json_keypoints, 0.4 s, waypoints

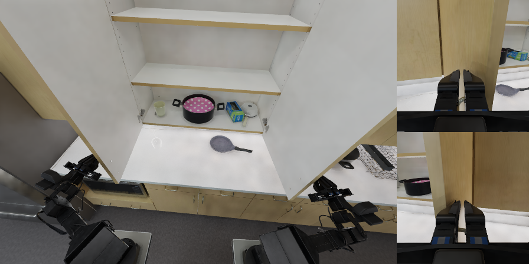R 276 -499 530, 97 19 18, 20 -98 -1, 5. L 318 430 528, 94 -29 16, -30 -95 2, 5. Camera -75 -11 1087, 71 1 -71, 4 -100 3
{"right": {"points": [159.7, -522.3, 508.6, 273.0, -486.9, 529.7, 278.0, -511.6, 529.6]}, "left": {"points": [204.5, 464.9, 508.6, 313.9, 417.8, 527.8, 321.3, 441.3, 527.2]}}

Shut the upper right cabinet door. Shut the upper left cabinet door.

{"right": {"points": [166.0, -437.6, 512.8, 279.7, -403.4, 534.1, 284.3, -427.2, 534.0]}, "left": {"points": [213.6, 392.9, 513.9, 322.0, 344.0, 533.4, 329.5, 366.2, 533.2]}}
